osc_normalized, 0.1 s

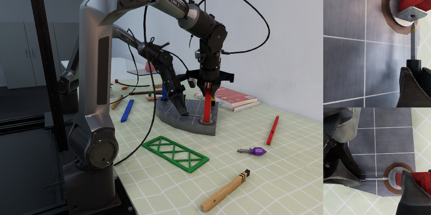R 403 -134 141, 34 36 -87, 72 -70 0, 20. L 346 -71 61, 5 -66 -75, -61 -62 50, 13. Camera -46 -676 337, 42 84 -34, 89 -45 0

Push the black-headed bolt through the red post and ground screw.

[0.000, 0.000, 0.000, 0.000, 0.000, 0.000, 1.00, 0.000, -0.002, -0.005, -0.008, -0.006, 0.005, 1.00]
